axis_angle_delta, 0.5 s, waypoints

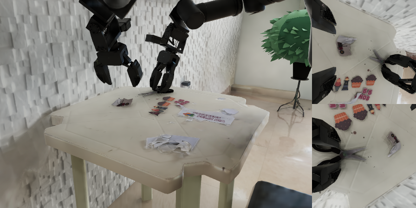R 543 -139 13, 16 38 -91, 92 -40 0, 41. L 557 74 74, 9 -42 -90, -98 -21 0, 82. Camera 40 716 305, 48 -81 -34, -86 -51 0

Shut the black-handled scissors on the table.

right position: -0.1 -0.2 0.2; rotation: -0.10 -0.45 -0.89 0.4; gripper: 1.8
left position: 0.0 0.0 0.0; rotation: -0.65 -0.54 0.54 0.2
